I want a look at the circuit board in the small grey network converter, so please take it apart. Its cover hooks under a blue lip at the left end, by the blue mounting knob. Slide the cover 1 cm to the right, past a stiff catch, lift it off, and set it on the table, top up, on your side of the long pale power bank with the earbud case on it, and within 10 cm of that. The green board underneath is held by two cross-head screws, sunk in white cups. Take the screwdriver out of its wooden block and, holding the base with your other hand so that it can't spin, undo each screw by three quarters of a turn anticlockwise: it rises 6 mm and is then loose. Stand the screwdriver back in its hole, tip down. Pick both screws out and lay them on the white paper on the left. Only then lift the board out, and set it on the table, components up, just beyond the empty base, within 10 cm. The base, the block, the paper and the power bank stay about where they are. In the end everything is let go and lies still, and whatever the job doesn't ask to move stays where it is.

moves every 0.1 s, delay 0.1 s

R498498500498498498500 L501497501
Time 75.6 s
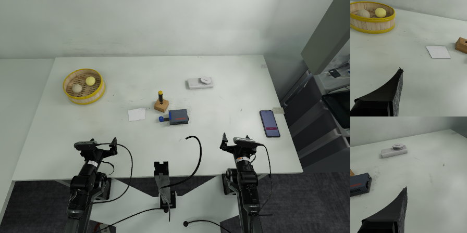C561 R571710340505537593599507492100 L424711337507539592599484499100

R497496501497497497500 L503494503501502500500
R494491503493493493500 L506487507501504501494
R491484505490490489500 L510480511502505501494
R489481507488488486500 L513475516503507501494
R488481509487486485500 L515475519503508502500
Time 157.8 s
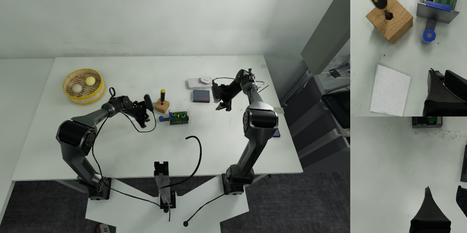C561 R557716386467594499487496599038 L466728372542589518537502407015

L467501515502491489490
L468506518502493493490
L470511518501496496490
L473515517500498497490
L482512511
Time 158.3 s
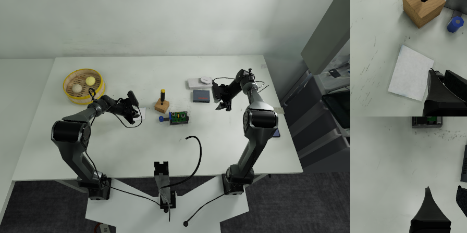C561 R557716386467594499487496599038 L452730380548584526547501411015

L487510511
L490510510
L491510509
L492509507
L494507505
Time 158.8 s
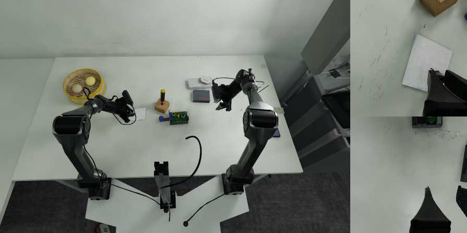C561 R557716386467594499487496599038 L447734384549583526547500412015

L496506505
L496506504
L497507502
L498508501
L500507500
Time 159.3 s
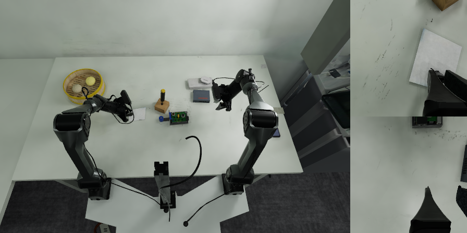C561 R557716386467594499487496599038 L445737386549583526546500411015

L500505500
L500503500
L500502499
L500502499
L500502499
L500502499
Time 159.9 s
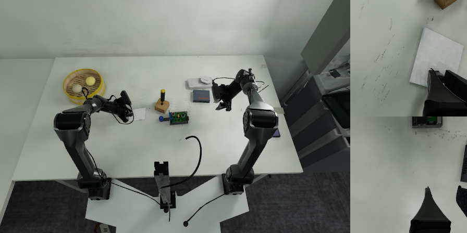C561 R557716386467594499487496599038 L445737386550583526546500411015

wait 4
L504501502
L507500506
L506500506500499500515
L505499505500500500515
L503499503501500501511
L502498503
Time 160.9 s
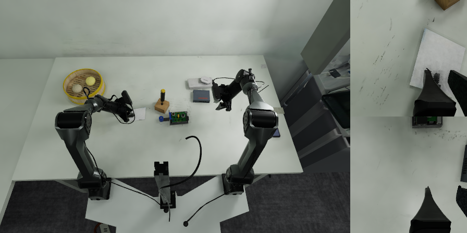C561 R557716386467594499487496599038 L446738386550583525547499412028

L502498503
L502498502
L501493502
L500488502
L508480496500501502500
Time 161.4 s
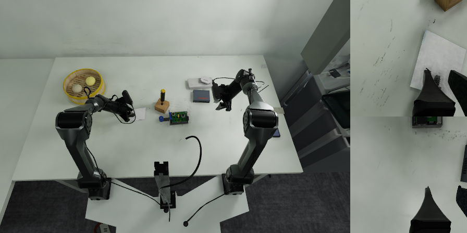C561 R557716386467594499487496599038 L446738387549583526547499412028

L517473488500503503500
L529476483500506506500
L535482480500508508500
L538488480500508509500
L525492487501505506500
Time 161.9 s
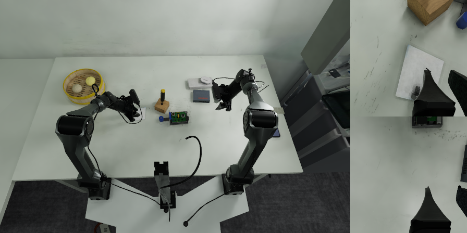C561 R557716386467594499487496599038 L458731381544588520540501408028

L525492491501504507500
L529492493502505508500
L537491492502506509500
L528493494502504507500
L528495495501504508500
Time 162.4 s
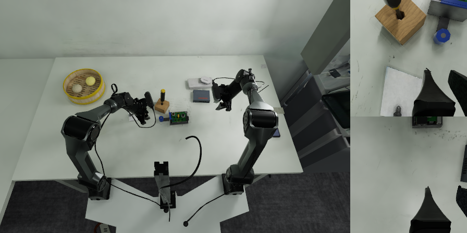C561 R557716386467594499487496599038 L471729377536592518531506405028

L532498494499505509500
L538498493499507511500
L526499494499505508500
L526499496499505509500
L531499499499506509500
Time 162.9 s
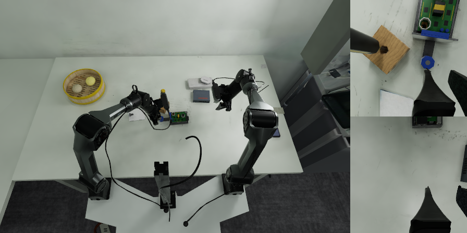C561 R557716386467594499487496599038 L484728376527595515523508403028

L537498500499507511500
L525499498499505508500
L524501500499504508500
L529501504499504508500
L533501505500504508500
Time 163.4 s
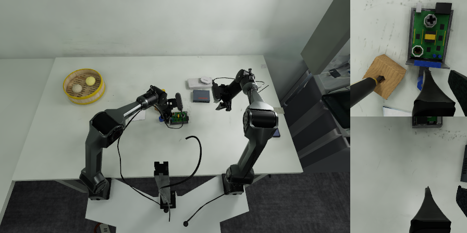C561 R557716386467594499487496599038 L498727377517598512514509401028

L530503505500503506500
L524504506499502504500
L518504507
L514503506
L511502505
